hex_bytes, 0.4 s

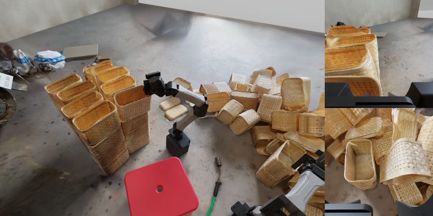R 760 856 333, 61 69 40, 55 -1 -83, 74. L -110 690 846, -57 25 79, 82 11 56, 36. Camera 1273, 0 72 70, 100 0 0

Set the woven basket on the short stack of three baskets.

80080080080080080000588F7F97CE800800800837
